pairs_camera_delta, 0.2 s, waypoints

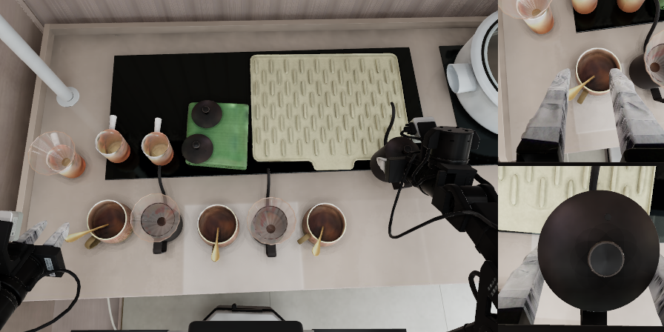R 318 -18 788, -6 -30 95, 100 -8 4, 74. L -333 104 622, 5 -51 86, 100 9 -1, 33. Camera 853, 1 -30 -95

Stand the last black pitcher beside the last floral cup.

R: position x=-11 y=+35 z=-7 rotation rx=+0.0 ry=+0.1 rz=+0.4 grip=-41 | L: position x=+0 y=+0 z=+0 grip=+1
